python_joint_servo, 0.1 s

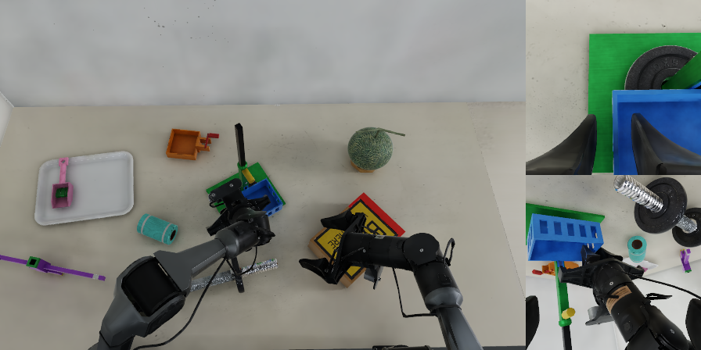R joints 2 68 -38 63 58 95, 232 -128 217, 29 75 -60, -84 49 21, 103. L joints -50 119 -78 43 55 -106, 365 62 75, 49 28 -83, 50 -87 0, 25. Camera -2 -7 1046, 43 -1 -90, -2 -100 0
right.servo_j([0.040, 1.180, -0.661, 1.094, 1.015, 1.656])
right.gripper.move(0.103)
left.servo_j([-0.871, 2.069, -1.362, 0.749, 0.954, -1.853])
left.gripper.move(0.025)

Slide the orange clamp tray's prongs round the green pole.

right.gripper.move(0.104)
left.servo_j([-0.885, 1.970, -1.375, 0.680, 1.041, -1.748])
left.gripper.move(0.026)
